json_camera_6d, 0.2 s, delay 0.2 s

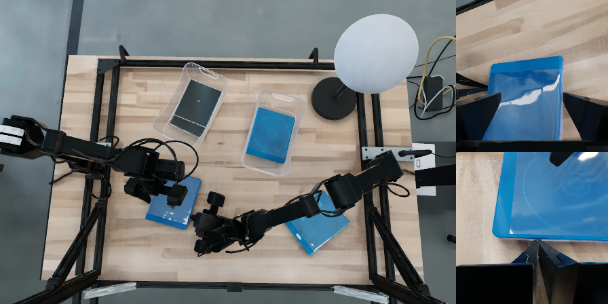R -112 215 979, -79 -8 61, 25 -95 19, 0. L -210 163 939, 8 70 71, -95 -17 26, 80. Camera 1012, 0 -20 -98
{"right": {"position": [-0.112, 0.215, 0.979], "rotation": [-0.559, -0.302, -0.772, 0.247, -0.950, 0.192], "gripper": 0.000}, "left": {"position": [-0.210, 0.163, 0.939], "rotation": [-0.302, 0.697, -0.650, -0.950, -0.166, 0.264], "gripper": 0.080}}

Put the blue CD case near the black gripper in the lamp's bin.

{"right": {"position": [-0.114, 0.208, 0.983], "rotation": [-0.554, -0.308, -0.774, 0.260, -0.947, 0.191], "gripper": 0.000}, "left": {"position": [-0.206, 0.160, 0.914], "rotation": [-0.428, 0.771, -0.471, -0.835, -0.139, 0.532], "gripper": 0.080}}
